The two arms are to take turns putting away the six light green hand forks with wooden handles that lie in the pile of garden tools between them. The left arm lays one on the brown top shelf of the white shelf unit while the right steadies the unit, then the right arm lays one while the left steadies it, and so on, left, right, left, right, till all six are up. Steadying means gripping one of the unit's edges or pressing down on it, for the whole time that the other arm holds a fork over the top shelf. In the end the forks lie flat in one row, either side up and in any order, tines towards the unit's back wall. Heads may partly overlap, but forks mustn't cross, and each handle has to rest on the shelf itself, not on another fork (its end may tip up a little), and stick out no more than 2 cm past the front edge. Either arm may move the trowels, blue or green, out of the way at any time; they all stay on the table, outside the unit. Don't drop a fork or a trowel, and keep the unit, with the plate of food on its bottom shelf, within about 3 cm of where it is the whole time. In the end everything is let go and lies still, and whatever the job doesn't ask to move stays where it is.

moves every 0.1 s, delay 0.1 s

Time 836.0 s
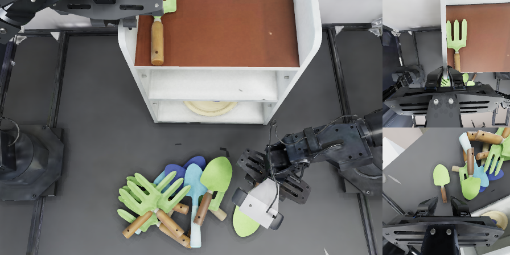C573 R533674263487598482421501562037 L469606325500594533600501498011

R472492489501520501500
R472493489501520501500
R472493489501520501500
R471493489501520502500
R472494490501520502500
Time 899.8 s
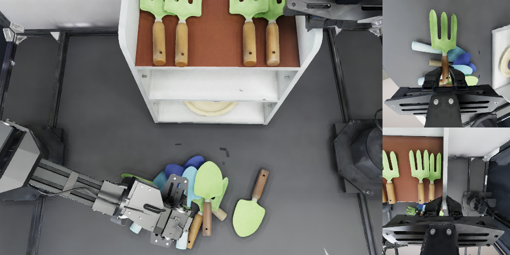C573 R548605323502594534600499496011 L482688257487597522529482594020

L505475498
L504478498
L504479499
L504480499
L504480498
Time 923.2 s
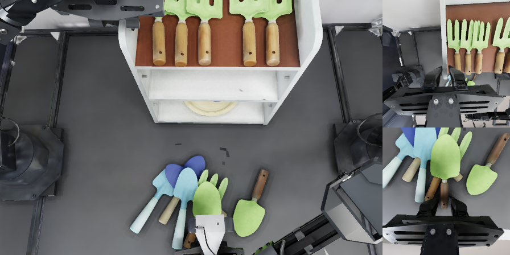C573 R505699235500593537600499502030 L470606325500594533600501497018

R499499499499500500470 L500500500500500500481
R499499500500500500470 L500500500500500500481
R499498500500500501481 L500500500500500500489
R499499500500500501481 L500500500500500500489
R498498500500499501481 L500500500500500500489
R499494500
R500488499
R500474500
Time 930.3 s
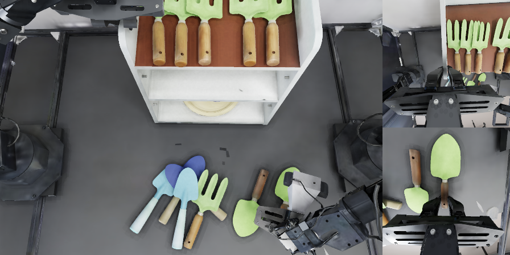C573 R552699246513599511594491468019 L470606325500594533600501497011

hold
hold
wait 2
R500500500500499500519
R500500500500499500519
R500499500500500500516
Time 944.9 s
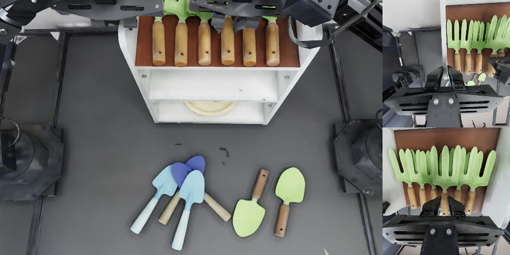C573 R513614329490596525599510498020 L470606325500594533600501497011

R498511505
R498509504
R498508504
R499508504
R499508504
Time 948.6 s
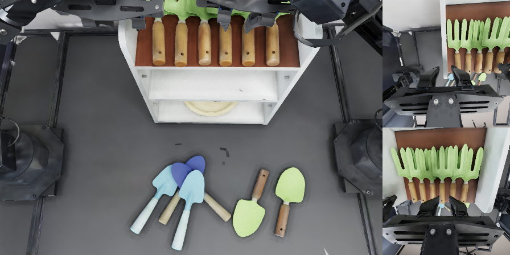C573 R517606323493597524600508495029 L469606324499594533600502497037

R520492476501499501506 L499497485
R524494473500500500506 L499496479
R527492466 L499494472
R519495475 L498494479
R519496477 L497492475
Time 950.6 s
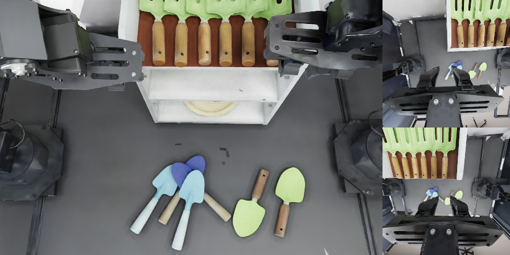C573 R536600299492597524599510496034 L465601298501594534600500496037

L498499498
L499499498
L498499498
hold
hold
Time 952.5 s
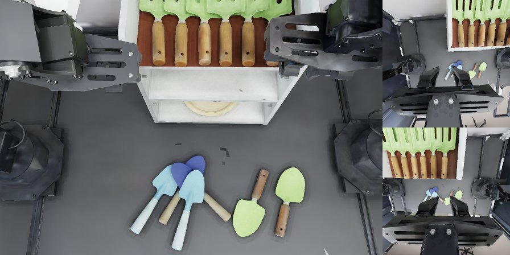C573 R536601299492597524600509496034 L464601298501594534600500497037

done
